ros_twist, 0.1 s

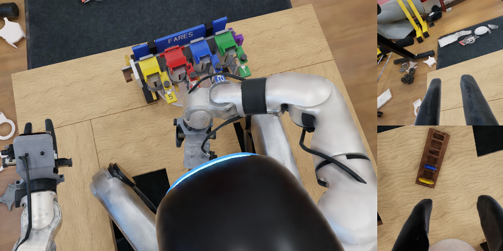R 223 -13 274, -18 18 -97, 40 91 10, 44. L 329 244 425, 96 -10 -26, -20 -90 -39, 20. Camera 118 34 942, 21 -9 -97, -38 -92 0

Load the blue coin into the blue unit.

right_twist: {linear: {x: -0.035, y: -0.027, z: -0.061}, angular: {x: 0.02, y: 0.24, z: -0.41}}
right_gripper: {position: 0.044}
left_twist: {linear: {x: 0.000, y: 0.000, z: 0.000}, angular: {x: 0.00, y: 0.00, z: 0.00}}
left_gripper: {position: 0.021}
